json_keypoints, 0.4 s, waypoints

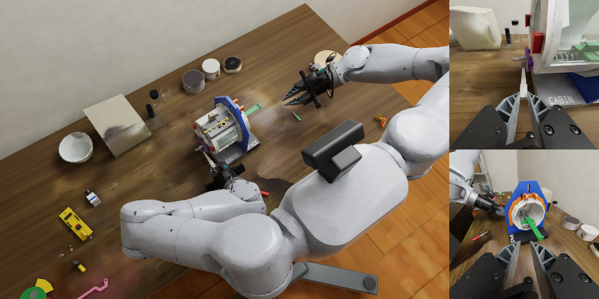R 363 -229 174, 26 85 -46, 95 -30 0, 16. L 336 77 58, 79 -1 -61, -2 -100 0, 12. Camera -34 286 1134, 35 -23 -91, -56 -83 0
{"right": {"points": [331.3, -331.2, 228.8, 345.8, -224.0, 173.8, 380.2, -234.7, 173.9]}, "left": {"points": [241.1, 78.8, 130.9, 335.8, 61.2, 57.6, 336.4, 93.5, 57.6]}}

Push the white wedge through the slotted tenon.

{"right": {"points": [331.1, -331.0, 228.9, 345.6, -223.8, 173.8, 380.5, -234.7, 173.9]}, "left": {"points": [244.0, 76.0, 131.0, 338.7, 64.4, 57.6, 339.1, 84.4, 57.6]}}
